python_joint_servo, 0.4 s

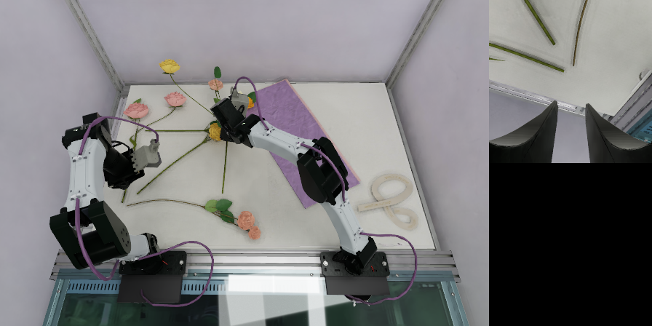R joints 46 131 109 -27 21 44, 431 87 94, 69 19 -70, 0 96 26, 4. L joints 19 77 68 -78 10 89, 208 385 160, 9 -15 -98, -93 -36 -3, 27. Camera -172 7 950, 49 2 -87, 1 -100 -2
right.servo_j([0.807, 2.285, 1.905, -0.471, 0.370, 0.767])
right.gripper.move(0.004)
left.servo_j([0.340, 1.350, 1.180, -1.363, 0.176, 1.545])
left.gripper.move(0.027)

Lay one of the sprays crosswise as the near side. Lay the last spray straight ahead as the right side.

right.servo_j([0.832, 2.527, 2.223, -0.568, 0.345, 0.810])
right.gripper.move(0.000)
left.servo_j([0.417, 1.395, 1.303, -1.469, 0.176, 1.502])
left.gripper.move(0.028)
